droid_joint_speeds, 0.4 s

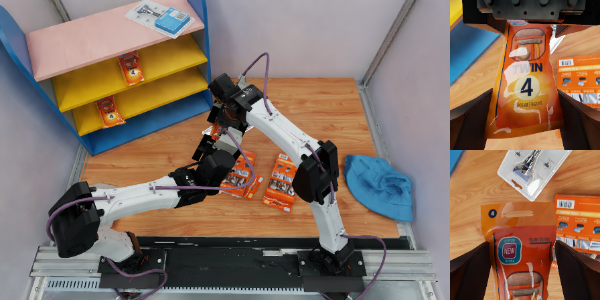R joints 41 124 125 -62 14 60, 398 26 179, 51 13 -85, -30 -90 -31, 69. L joints -60 82 52 1 -49 -1, 299 51 194, 94 -11 -33, -23 -91 -35, 65. Camera -159 0 965, 51 2 -86, 1 -100 -2

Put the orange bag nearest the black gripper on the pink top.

[0.00, -0.02, -0.03, 0.03, 0.00, -0.01, 0.00, 0.00, 0.00, -0.01, 0.01, 0.01, 0.00, 0.74]
